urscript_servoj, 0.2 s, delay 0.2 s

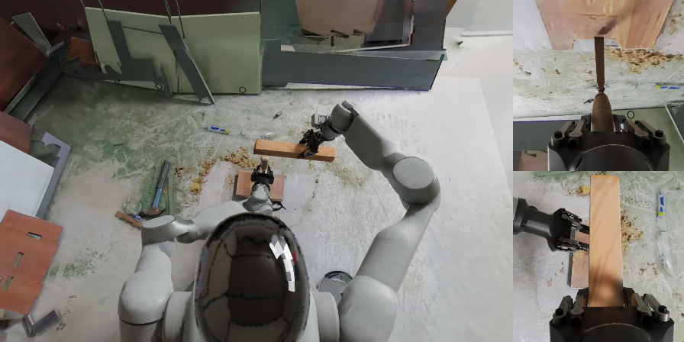R joints 33 60 -92 55 48 -8 -57, 620 -150 327, 3 39 -92, 100 0 3, 44. L joints 21 -76 50 -69 110 -1 53, 616 -20 191, 83 -5 -56, 7 100 1, 31. Camera -11 1 1506, 42 1 -91, 5 -100 2
servoj([0.5734, 1.0538, -1.5988, 0.9592, 0.8376, -0.1403, -1.0023]) # right
rq_move(139) # right
servoj([0.3715, -1.3298, 0.8738, -1.2055, 1.9275, -0.0104, 0.9269]) # left
rq_move(172) # left

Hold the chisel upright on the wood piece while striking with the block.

servoj([0.5713, 1.0557, -1.5969, 0.9538, 0.8381, -0.1398, -1.0062]) # right
rq_move(255) # right
servoj([0.3711, -1.3304, 0.8728, -1.2139, 1.9320, -0.0050, 0.9250]) # left
rq_move(255) # left
